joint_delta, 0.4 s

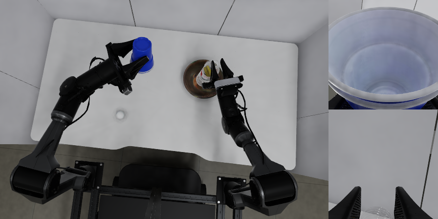R joints 13 99 -45 0 -48 -2, 460 -161 256, 95 30 -2, 30 -95 0, 28. L joints -9 89 -66 61 -58 110, 400 93 433, 55 -81 23, 84 51 -21, 55. Camera 155 -1 1017, 16 2 -99, 11 -99 0

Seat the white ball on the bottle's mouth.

R528415582498550500541 L500500500500500500499
